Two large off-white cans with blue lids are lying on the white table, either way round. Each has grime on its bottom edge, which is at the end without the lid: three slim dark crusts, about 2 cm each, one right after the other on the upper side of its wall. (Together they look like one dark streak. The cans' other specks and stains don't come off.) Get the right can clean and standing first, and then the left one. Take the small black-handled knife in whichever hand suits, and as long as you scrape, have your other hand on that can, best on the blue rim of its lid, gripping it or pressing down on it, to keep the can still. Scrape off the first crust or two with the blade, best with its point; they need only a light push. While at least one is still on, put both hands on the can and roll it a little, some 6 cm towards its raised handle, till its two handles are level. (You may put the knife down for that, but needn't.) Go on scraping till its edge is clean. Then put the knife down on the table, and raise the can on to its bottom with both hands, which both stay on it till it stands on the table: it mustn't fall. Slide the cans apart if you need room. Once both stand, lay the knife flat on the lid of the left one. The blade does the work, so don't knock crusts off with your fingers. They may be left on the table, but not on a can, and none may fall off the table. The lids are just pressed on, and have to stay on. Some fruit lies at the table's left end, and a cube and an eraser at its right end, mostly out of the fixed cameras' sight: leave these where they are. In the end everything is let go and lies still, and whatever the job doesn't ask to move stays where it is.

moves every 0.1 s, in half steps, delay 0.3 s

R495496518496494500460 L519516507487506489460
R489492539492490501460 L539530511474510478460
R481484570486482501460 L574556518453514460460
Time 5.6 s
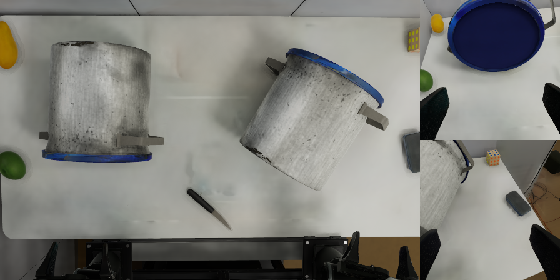C595 R597712180527550582596492473100 L434712176500554584600503498100

R473474592486476499460 L600576522436514447474
R469468611486472497460 L616584523427508444487
R465466621486472497463 L620582521428500448500
R464466629486472497479 L618576517432488457500
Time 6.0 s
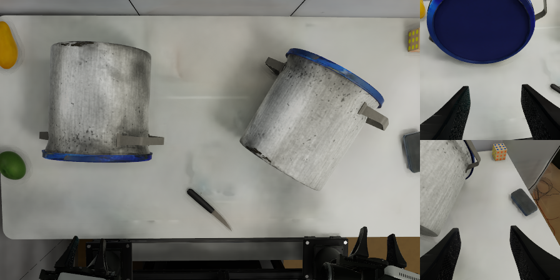C595 R595713186522557579597492479046 L440717178511566574599491493049

R462466633488474495500 L615574513433480467500
R463468639489476493500 L607572512438474477500
R457470646489474491500 L605570510441472485500
R456472654491474489500 L607568508445468488500
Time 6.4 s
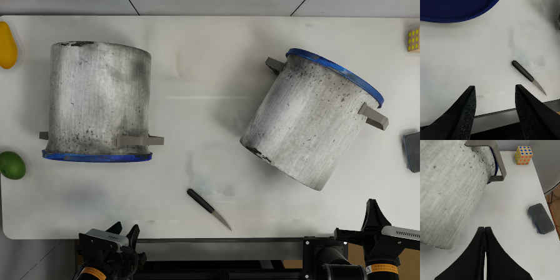C595 R590709204510566575599490495000 L459731181533584543593463502041

R454474658493474487500 L609566507447462492500
R452478660495474486500 L611572505450458498500
R452480660497476486500 L613576503450454502500
R454484654501478486500 L606582502450450506500
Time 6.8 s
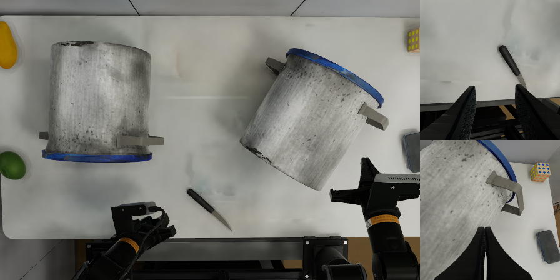C595 R583706228504572569599486509000 L475743183535592517588462528041

R455488644501478486500 L602584500452448508500
R464494623503482488500 L580582498461456511500
R470498605503484488500 L560580495467464515500
R478500578503488490500 L532568494475478514500
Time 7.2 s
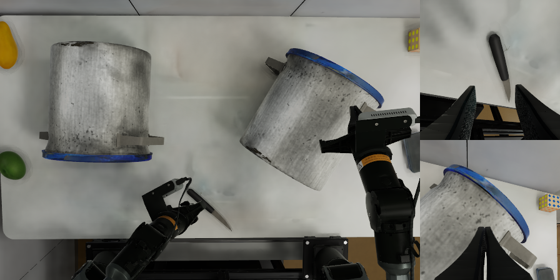C595 R575704254500574567596481522000 L492756184530595498578477558041

R483500560503490490500 L515558493483488513500
R489500535501494492500 L506546494487496511500
R495498518500496494500 L504538494491498509500
R500498506 L504524494492498507500
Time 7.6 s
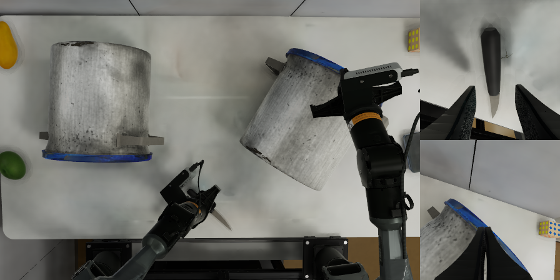C595 R570704270498573569593476528000 L501768184524596487568493573041

L504514494496498504500
L504508496
L502506494
L500506494
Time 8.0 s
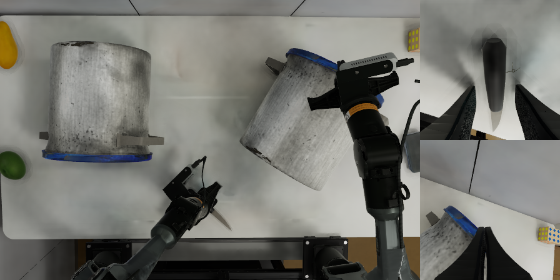C595 R569704273498573569592474530000 L501773184520597483567499574041

L500506494
L500506496
L502504498
hold
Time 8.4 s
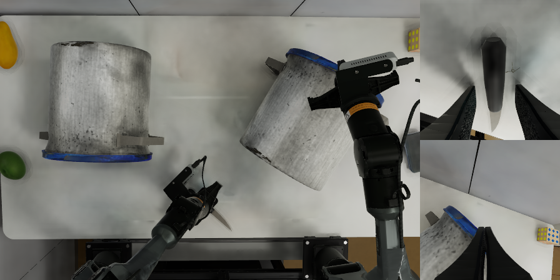C595 R569704273498573569591473530000 L501773184520597483566499575041

hold
hold
hold
R502516502496500500500 L498504498500500500460
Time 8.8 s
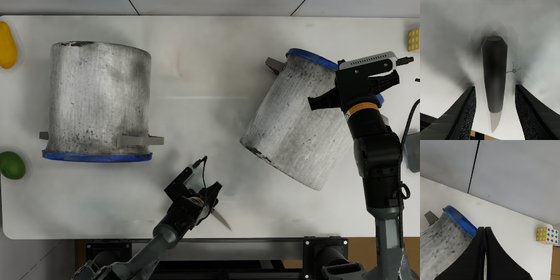C595 R569704274499573569591473531000 L502774184520597483566500575041

R506532502494502498500 L498504498500500500460
R508538501492502499500 L498504500500500500475
R508536499492502501500 L498504500500500500484
R506534500492502501500 L498504500500500500484
R508532499492502501500 L498502500500500500484
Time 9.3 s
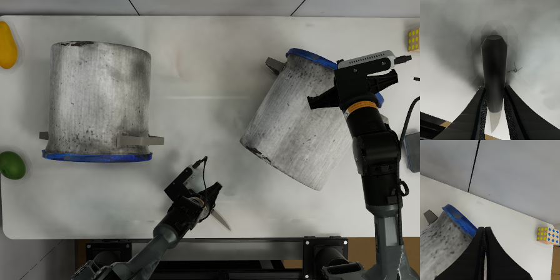C595 R569706274499574567591473531000 L502774183519596482566500575018

R508532499492502501500 L500476500506500494490
R508532497492504501500 L500450502511500487490
R506526496494502500500 L510410523524514474490
R506518496 L522378546535528465490
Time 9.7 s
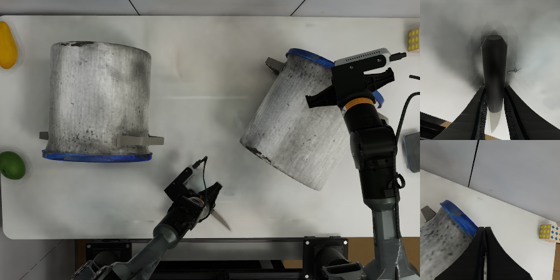C595 R570710274500576565591473532000 L502774183519597482566500575018

R506518496 L530362572545538462490
R506518496 L533356586549542464490
R506518496 L535352594553542466490
R506518496 L536352596556540470490
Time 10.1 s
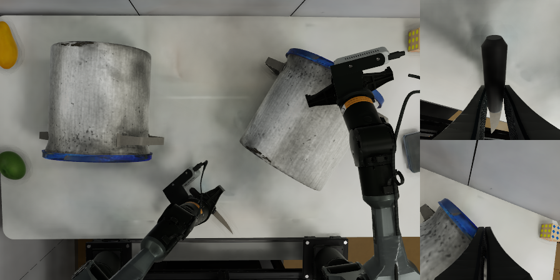C595 R570711274500577564591473532000 L504761187531595493571482568018

R506518496 L536352596556538474490
R506516496 L536352596558534473490
R504516494 L536350596560534477490
R504516494494502500500 L536350596561532479490
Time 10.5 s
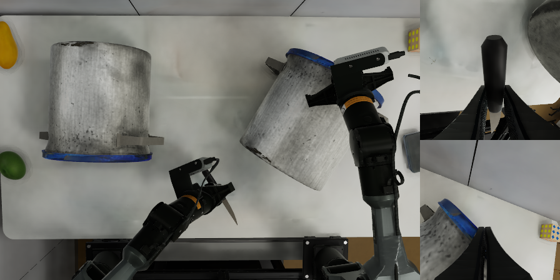C595 R570711275500577564591473532000 L510740202547588510578453541018

R504516494 L538350597565530483490
R504514494 L540354597567530485490
R504514494 L544366599569530491490
R504514494 L546372603574528492490
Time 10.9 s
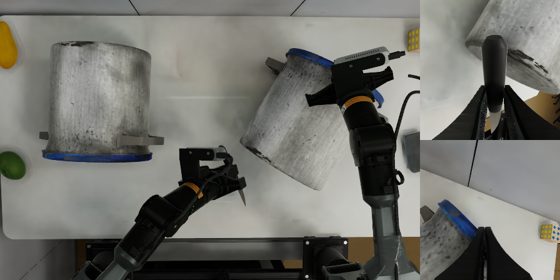C595 R570711275500576565591473532000 L517719218561575526576436509018

R504514494 L548392595574524498490
R504514494 L547410585572520500490
R506514494 L539446561552514502490
R504514494 L535474539534512503490
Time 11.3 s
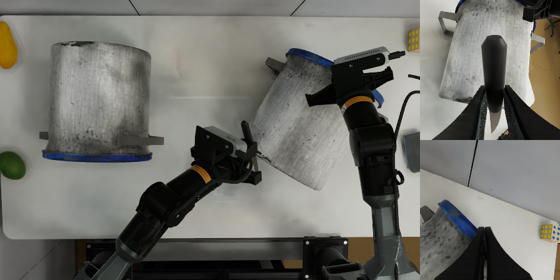C595 R570711275499576565591473532000 L525700234570560539571436471018

R504514494 L529492516518508503490
R504514494 L524500504508506501490
R504514494 L514490499506502498490
R504514494 L506480502506500496490
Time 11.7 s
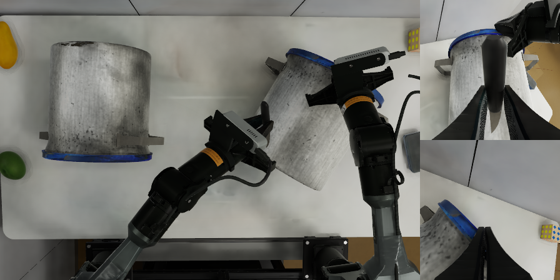C595 R570711275499576565591474532000 L532696244572551547569448450018

R504514494 L500472502506500496490
R504514494 L500474502506500496490
R504514494 L500474500506500496490
R504514494 L500474500506500496490
